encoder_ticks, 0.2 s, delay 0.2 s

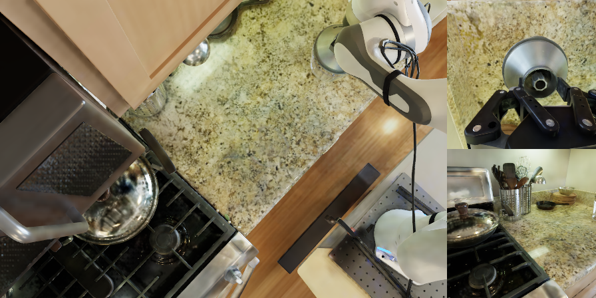R joints -17 -1 -5 -125 0 125 -23, 491 -198 196, 0 0 -100, 0 100 0, 56. Camera 403 317 1343, 9 -9 -99, -69 -72 0
1853,2033,1993,621,2050,3469,1786,56

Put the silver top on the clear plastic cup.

1853,2045,1993,612,2050,3488,1787,16
